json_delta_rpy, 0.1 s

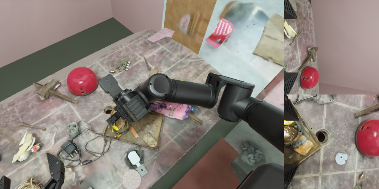R 523 -95 76, 44 -2 -90, 6 -100 5, 92. L 481 235 235, 95 -15 -27, -15 -99 1, 108. Camera 181 73 752, 43 -36 -83, -64 -77 0

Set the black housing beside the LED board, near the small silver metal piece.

{"right": {"position": {"x": -13.7, "y": 6.0, "z": -0.6}, "rotation": {"roll": -0.3, "pitch": 0.0, "yaw": -0.6}}}
